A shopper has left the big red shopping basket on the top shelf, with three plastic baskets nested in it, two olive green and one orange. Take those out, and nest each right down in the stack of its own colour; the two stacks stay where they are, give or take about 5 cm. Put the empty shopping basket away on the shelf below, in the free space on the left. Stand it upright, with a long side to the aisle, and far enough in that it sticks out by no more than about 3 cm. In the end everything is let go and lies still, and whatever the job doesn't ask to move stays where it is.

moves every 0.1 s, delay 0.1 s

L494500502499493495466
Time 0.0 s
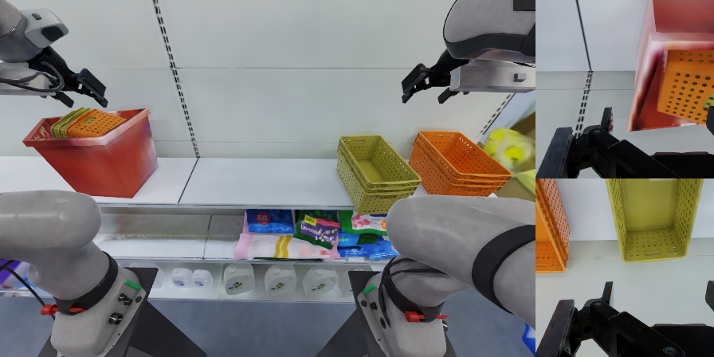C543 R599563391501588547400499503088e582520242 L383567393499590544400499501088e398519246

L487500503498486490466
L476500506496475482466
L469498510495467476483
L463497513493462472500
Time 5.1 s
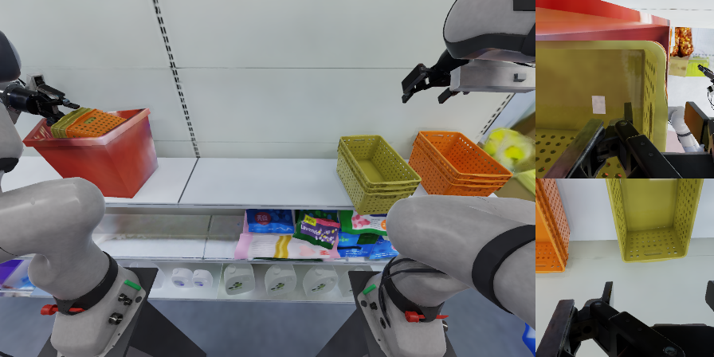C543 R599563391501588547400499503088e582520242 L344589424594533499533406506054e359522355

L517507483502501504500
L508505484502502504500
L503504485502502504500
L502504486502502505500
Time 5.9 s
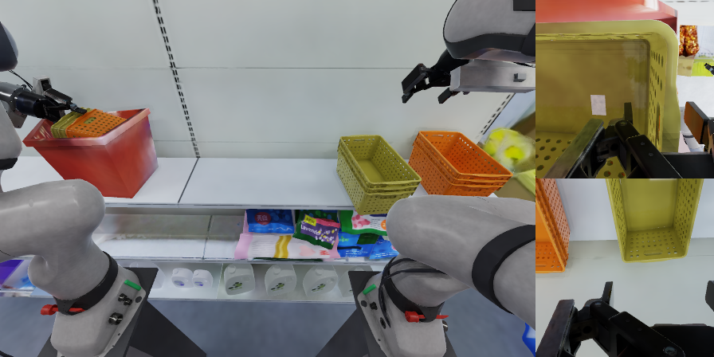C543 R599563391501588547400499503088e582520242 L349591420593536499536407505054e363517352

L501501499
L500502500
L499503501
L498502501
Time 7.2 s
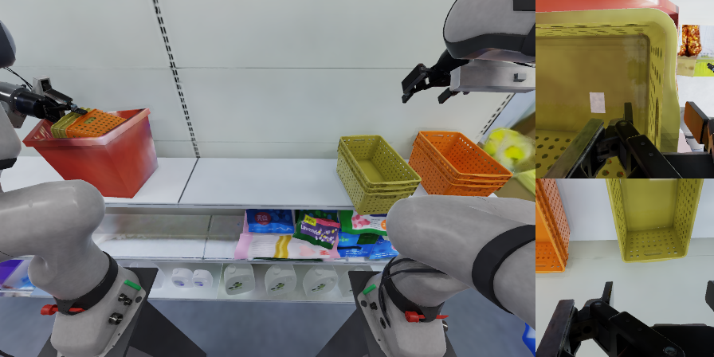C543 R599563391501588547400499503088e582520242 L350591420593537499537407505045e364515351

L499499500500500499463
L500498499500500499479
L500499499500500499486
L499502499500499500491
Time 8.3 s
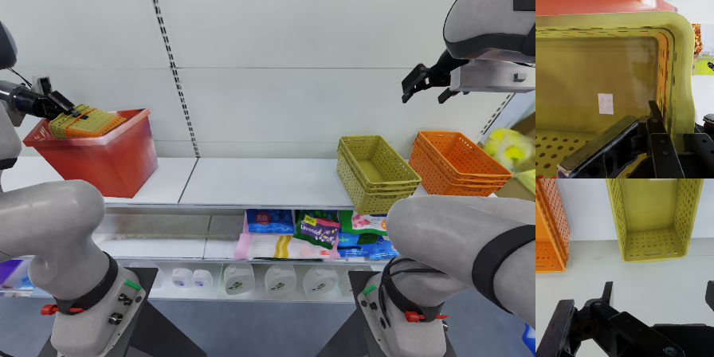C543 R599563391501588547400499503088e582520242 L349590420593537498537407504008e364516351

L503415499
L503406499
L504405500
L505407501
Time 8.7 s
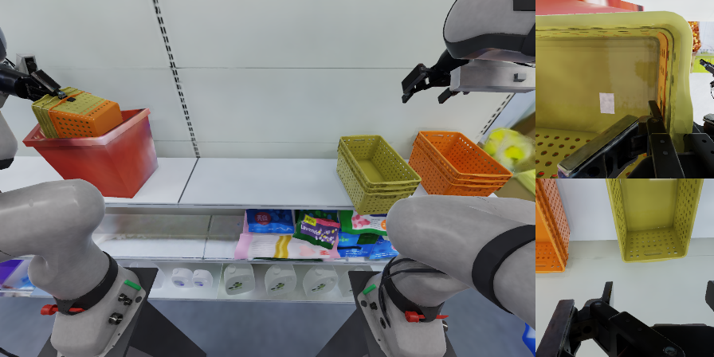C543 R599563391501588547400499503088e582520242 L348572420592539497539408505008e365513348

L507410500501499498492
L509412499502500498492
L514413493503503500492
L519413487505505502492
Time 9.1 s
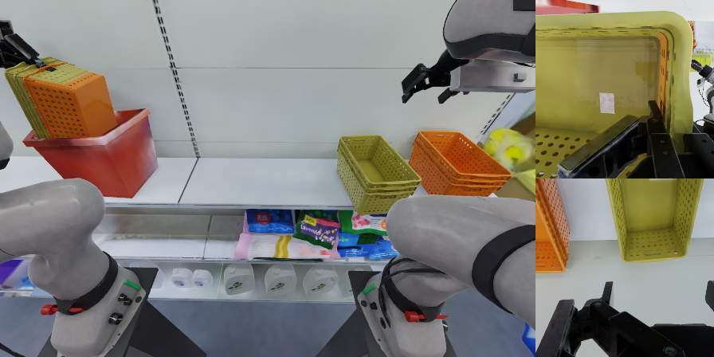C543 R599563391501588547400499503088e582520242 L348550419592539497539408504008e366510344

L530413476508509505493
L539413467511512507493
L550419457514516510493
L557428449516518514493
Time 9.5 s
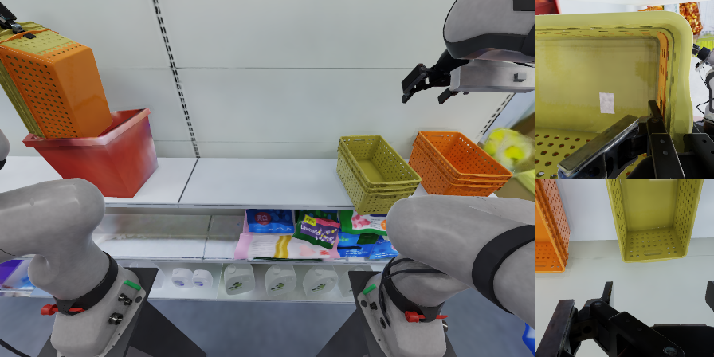C543 R599563391501588547400499503088e582520242 L354529413589545491544411492008e369506338

L567446444518521516493
L575460443519522516493
L583480444519522515493
L588496447520522514493
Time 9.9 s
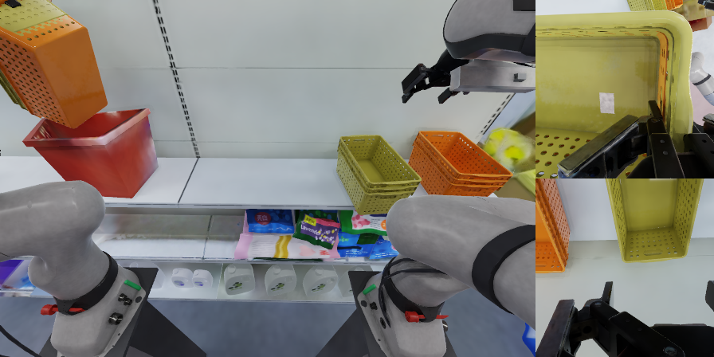C543 R599563391501588547400499503088e582520242 L369513399576562481555423468008e379498325

L591513450519521513493
L591523450519520512493
L589531451518519512493
L586536452518519512493
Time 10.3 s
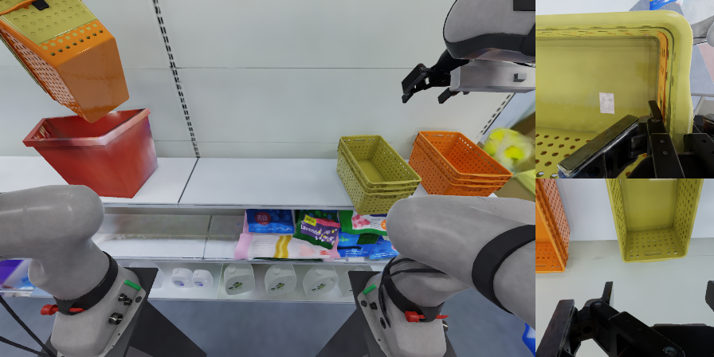C543 R599563391501588547400499503088e582520242 L394515388561576477555438444008e391494303

L583541455519518513493
L580543459519518513493
L577548464519517513493
L573551468519517513493
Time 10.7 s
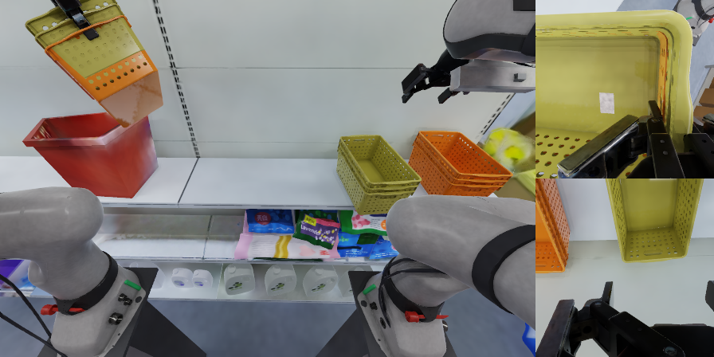C543 R599563391501588547400499503088e582520242 L419526378547586478548454425008e400497282

L569556475518516513493
L565559481518515512493
L560563488517514511493
L557564493516513509493
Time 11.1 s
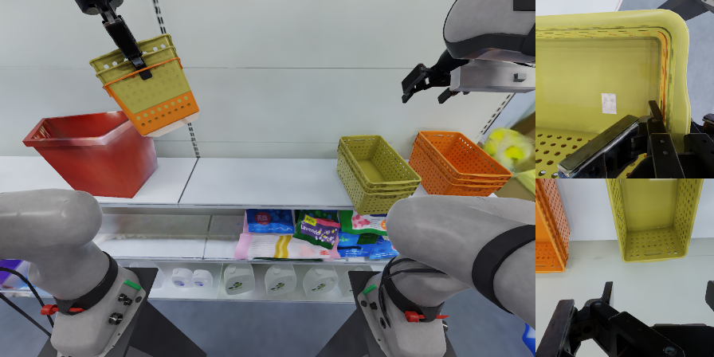C543 R599563391501588547400499503088e582520242 L441543372531594483539471412008e404503269

L555565498515512508493
L554565501514511506493
L555564503514511505493
L555564504513511504493
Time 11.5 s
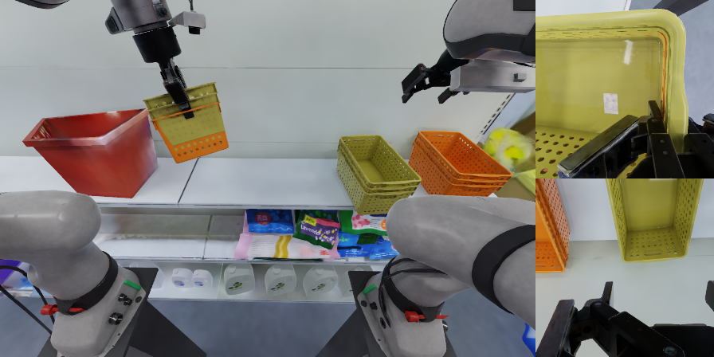C543 R599563391501588547400499503088e582520242 L457565372518598491528486405008e407505265

L556563506512511504493
L558563507511511504493
L559563509511511504493
L560563509510511504493
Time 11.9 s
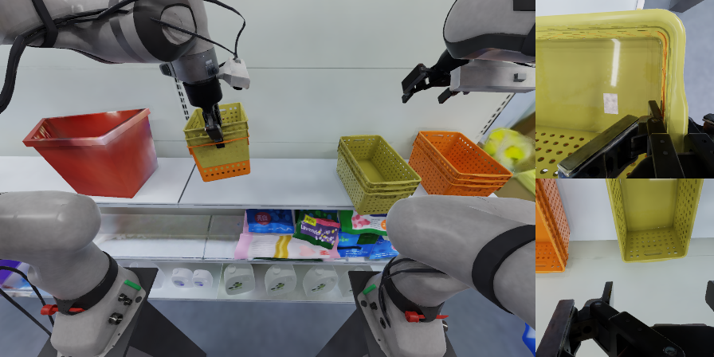C543 R599563391501588547400499503088e582520242 L472587373508600501516500401008e411505267

L560563511509510504493
L559563513509509505493
L554558515509508505493
L553550515508507505493
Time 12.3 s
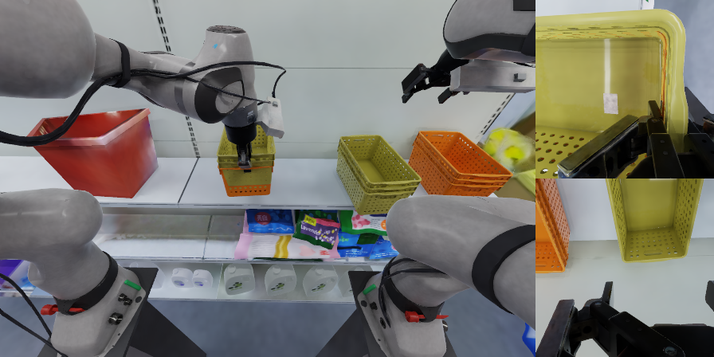C543 R599563391501588547400499503088e582520242 L487609374501599510503510401008e418502278

L540528513505504501493
L527509511503501499493
L515495510503499498493
L508491509504499499493
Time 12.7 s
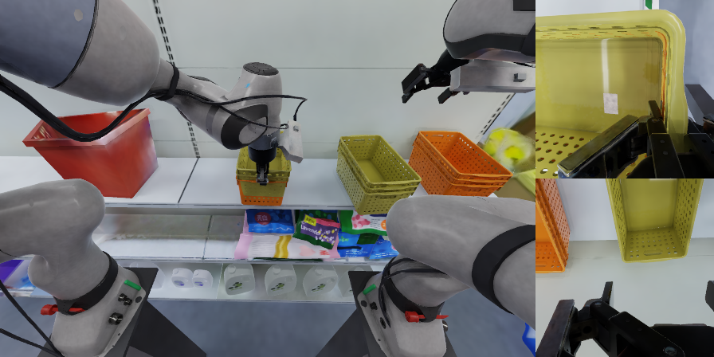C543 R599563391501588547400499503088e582520242 L497621376499599512496512401008e425501291

L507492507504499499493
L506492507504498500493
L505493506504498500493
L503495504503499500493
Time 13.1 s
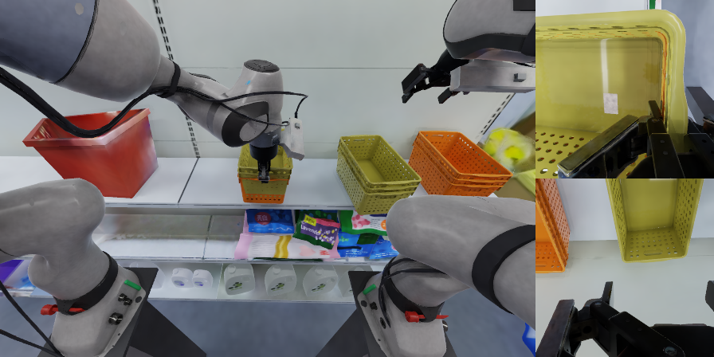C543 R599563391501588547400499503088e582520242 L499620377500599514497514401008e425500292

L501498503
L499500502
L498500501
L498500501
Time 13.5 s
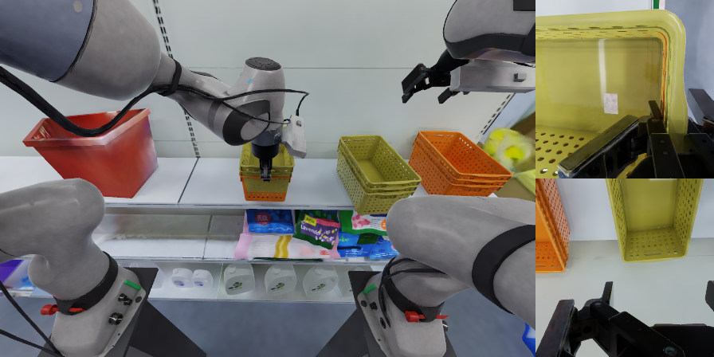C543 R599563391501588547400499503088e582520242 L500619378500599515498515401008e425500292

L497500501
L497500501
L498501501
L498501500
L498501499
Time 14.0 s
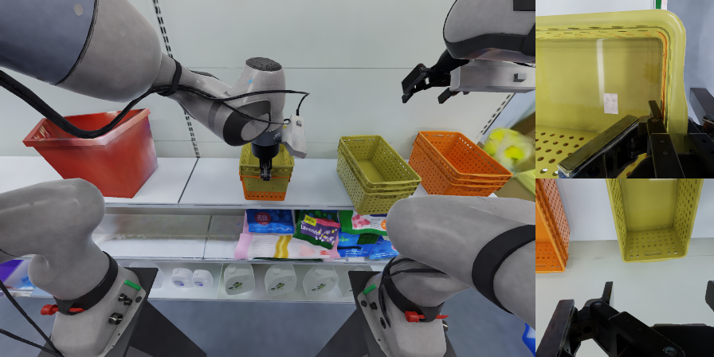C543 R599563391501588547400499503088e582520242 L499619378500599516497516401008e425501291

L499501499
L499501498
hold
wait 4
L501507499
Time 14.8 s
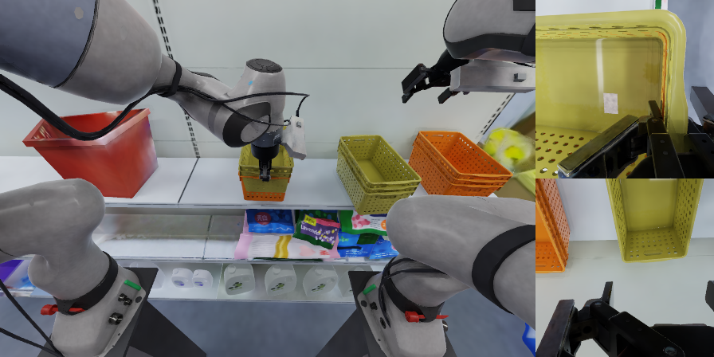C543 R599563391501588547400499503088e582520242 L499619378499599516497516401008e426501291

L502515499498500499493
L503520498
L504523499
L504521499497500499493
L506519498497500498493
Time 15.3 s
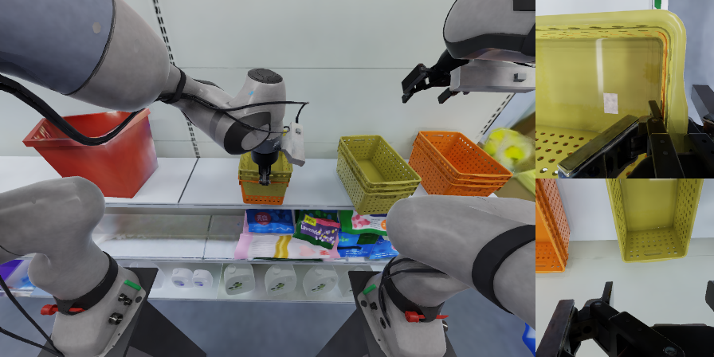C543 R599563391501588547400499503088e582520242 L498624378498599517497517401008e428502292

L507512498497500497493
L507507498497500497493
L506504496497500497493
L506503495496500498493
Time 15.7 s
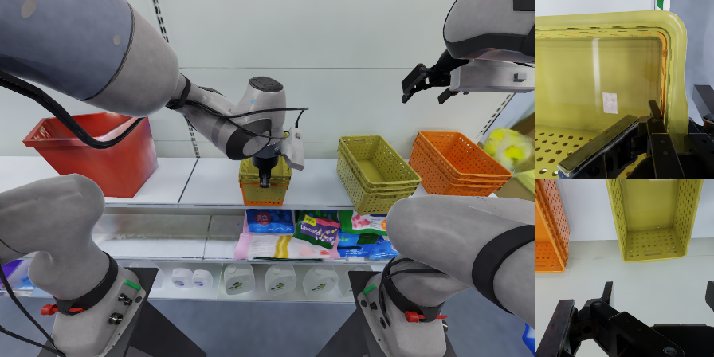C543 R599563391501588547400499503088e582520242 L498627378498598517497517402008e430502293

L506503495496500498493
L505503495496500498493
L505502496497500498493
L505500497497501498493
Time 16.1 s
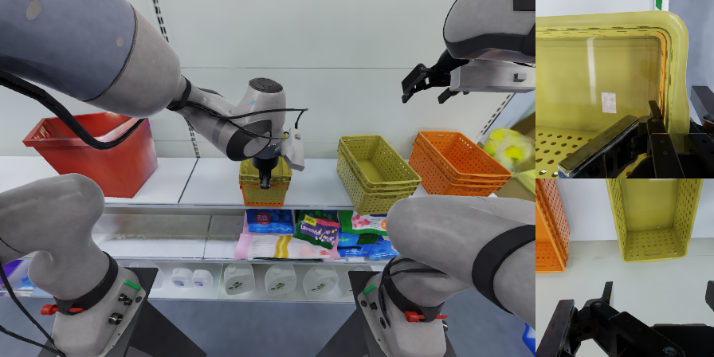C543 R599563391501588547400499503088e582520242 L498628378498599516498516401008e430502294

L505499498498501498493
L504499498498502498493
L503498497
L502499497
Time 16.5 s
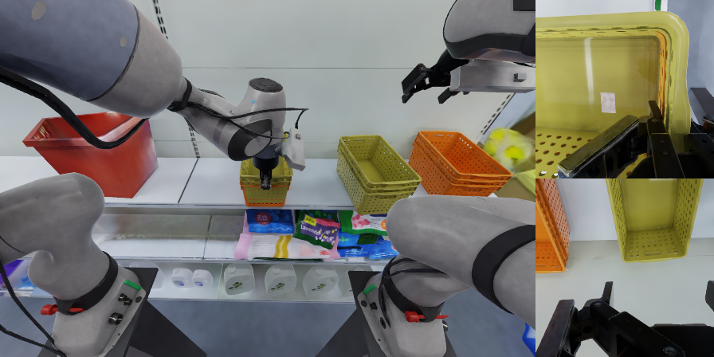C543 R599563391501588547400499503088e582520242 L499629378499599515498515401008e430502294

L502499498
hold
hold
hold
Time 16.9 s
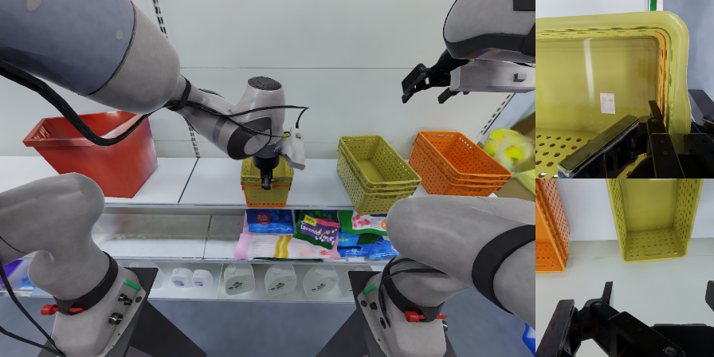C543 R599563391501588547400499503088e582520242 L500628377500599514497514401008e429502295

hold
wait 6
R500500500500500500460 L498500501501500501540
R500500500500500500460 L498499501501500501540
R500500500500500500460 L498499500501500501540
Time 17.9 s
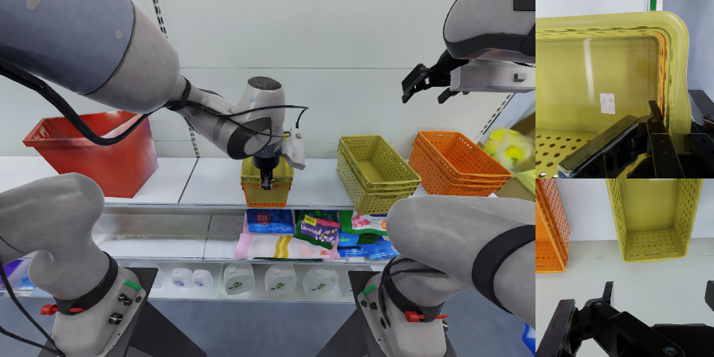C543 R599563391501588547400499503079e582520242 L500628377500599514497514401014e429502296

R500500500500500500465 L498498500501500501530
R488503502497500501480 L499485497500500501517
R476506504495500502487 L498472494
R454511507490499503500 L497453490
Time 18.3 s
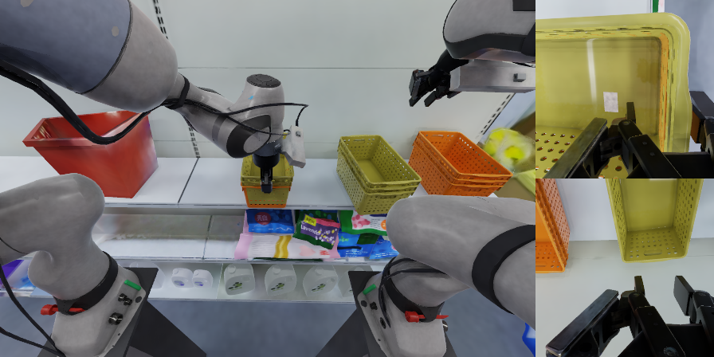C543 R598564391501589546400499503035e582520242 L500626378501599514497514401050e428501295

R436514510487499505500 L497440487
R423515513484499506500 L484435490
R418515515482499506500 L469434495502501504500
R417515516481499506500 L444443501502500504500
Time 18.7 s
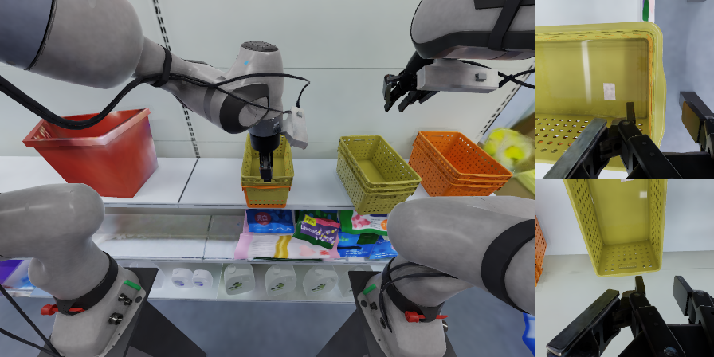C543 R581568392496593537400495502035e584515248 L500610375503599511497511401050e420500289

R417515517480499506500 L427451503502500503500
R417515518480499506500 L415459504501500502500
R416515518480499507500 L409465503
R416515517480500507500 L407467502500499502500
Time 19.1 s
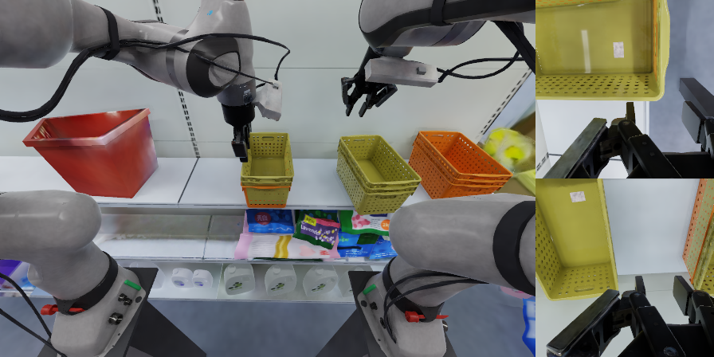C543 R557574395491597521400490501035e585504264 L481595379501599510495510401050e413501276

R416516517480500507500 L409469500499499502500
R422514515481500506500 L410469499
R428512514482499505500 L410470500498500502500
R450506511487500504500 L408470501498500504500
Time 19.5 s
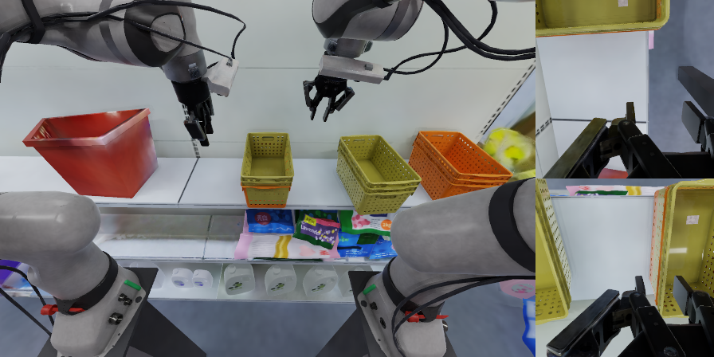C543 R534579399485599504401485502035e582496283 L456583381503600508495509400050e408505266

R470501507492500503500 L407471502498500504500
R486497503495501502500 L407473504497499505500
R493494499497501502500 L407474504497499505500
R495493496498502501500 L407475504496500505500
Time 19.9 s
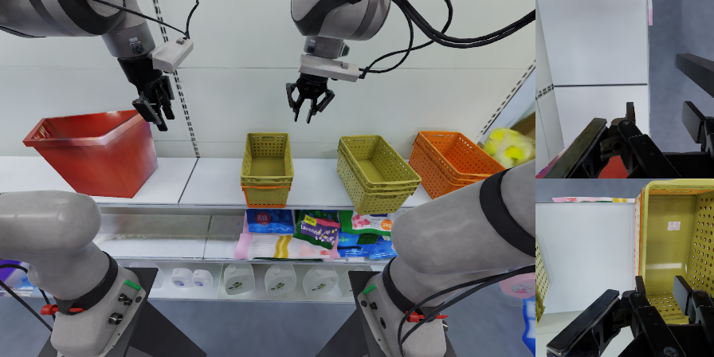C543 R525582402484599496401484502035e580494295 L431574384504600507494507400050e406507261

R496493496 L408475504495500504500
R497495497 L408477504494500504500
R498497498 L408479506493500504500
R499499499 L409482509492500504500
